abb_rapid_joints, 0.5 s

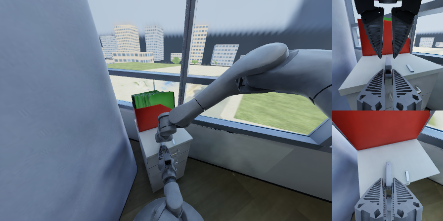R joints 59 -10 -133 -113 159 14 -49, 514 49 75, 45 9 -89, 18 -98 0, 36. L joints 74 -6 32 -88 9 -10 42, 498 43 13, 96 17 -21, 17 -99 0, 26. Base. Camera 51 25 637, 84 0 -54, 0 -100 1
T_ROB_R: MoveAbsJ [58.6,-10.1,-132.9,-112.8,159.5,14.1,-48.6], vmax, fine, tool0;
T_ROB_R: g_MoveTo 36.4;
T_ROB_L: MoveAbsJ [73.9,-5.7,32.5,-88.2,9.4,-9.8,42.3], vmax, fine, tool0;
T_ROB_L: g_MoveTo 26.3;
Set_base [0.0,0.0,0.0];

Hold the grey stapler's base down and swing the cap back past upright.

T_ROB_R: MoveAbsJ [57.2,-9.4,-133.5,-111.7,159.0,14.6,-48.1], vmax, fine, tool0;
T_ROB_R: g_MoveTo 37.5;
T_ROB_L: MoveAbsJ [73.7,-5.6,32.5,-87.4,9.4,-10.8,42.9], vmax, fine, tool0;
T_ROB_L: g_MoveTo 15.5;
Set_base [-0.1,-0.1,0.0];
